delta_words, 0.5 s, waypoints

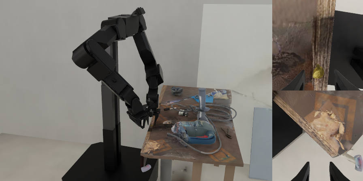R 27 661 1275, 29 94 19, 55 0 -84, 27. L 97 775 1524, -3 99 -15, -99 0 15, 38. Base. Camera 792, 0 34 94, 100 0 0

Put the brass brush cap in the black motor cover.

R right 0 open 2 L right 3 down 4 away 1 tipaway 0 close 10 B500500500
